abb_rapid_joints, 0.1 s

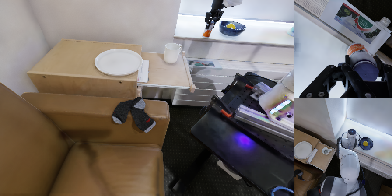R joints -48 36 14 -102 -12 136 -17, 539 -382 79, 1 0 -100, 22 98 0, 49. Camera 107 628 417, 48 -50 -72, -68 -73 5
MoveAbsJ [-48.2,35.7,14.1,-101.9,-11.6,136.5,-17.0], vmax, fine, tool0;
g_MoveTo 49.0;

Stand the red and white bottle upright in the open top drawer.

MoveAbsJ [-47.7,27.7,15.8,-110.7,-10.9,137.3,-14.4], vmax, fine, tool0;
g_MoveTo 8.6;
